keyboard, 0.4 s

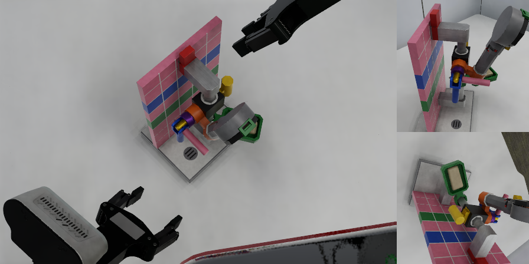R 62 488 307, -65 76 -7, -36 -38 -85, 28. L -59 619 125, 50 65 58, 79 -7 -60, 58. Camera 831, 0 93 36, 100 0 0

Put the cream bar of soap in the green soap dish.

R> a2 r3 w3 x1
